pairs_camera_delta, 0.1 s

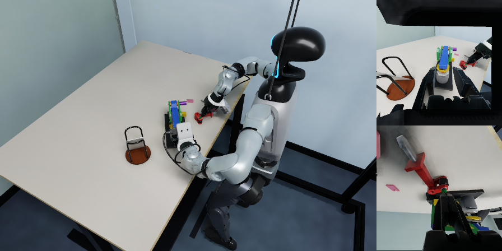R 63 -49 1131, -48 62 62, 3 72 -70, 0. L -33 14 948, -27 -57 78, 96 -19 19, 35. Camera 843, 1 -69 -73

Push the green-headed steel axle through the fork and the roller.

R: position x=-5 y=+0 z=+2 rotation rx=+0.0 ry=+0.1 rz=+0.2 | L: position x=+0 y=+0 z=+0 rotation rx=+0.0 ry=+0.1 rz=-0.1 grip=+1
